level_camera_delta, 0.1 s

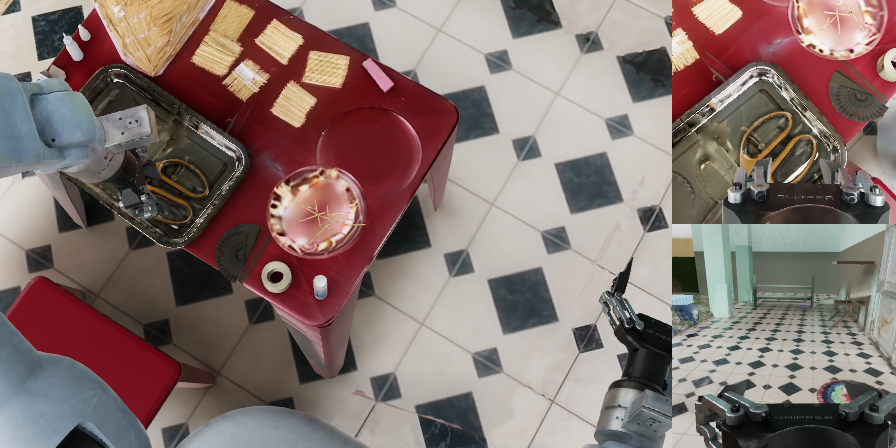R 432 1052 235, 40 24 88, 91 -2 -41, 103. L -252 1141 371, 20 98 5, 23 0 -97, 54. Camera 1210, 0 96 27, 100 0 0

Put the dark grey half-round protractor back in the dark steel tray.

L519501482500483499502
